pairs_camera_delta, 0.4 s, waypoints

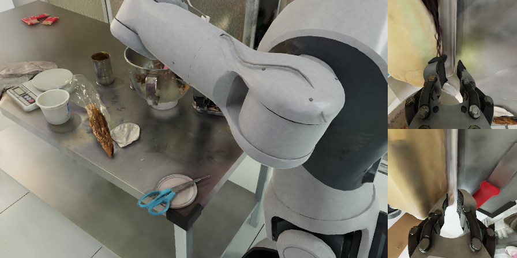R 297 -134 1148, -17 89 41, 25 -37 90, 17. L 38 -71 1071, 15 57 81, -23 82 -53, 18. Camera 677, 0 -76 -65

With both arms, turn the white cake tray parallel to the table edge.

R: position x=+0 y=+7 z=+4 rotation rx=-0.2 ry=-0.4 rz=-0.5 grip=-1 | L: position x=+0 y=+5 z=+7 rotation rx=-0.4 ry=-0.6 rz=-0.4 grip=-1
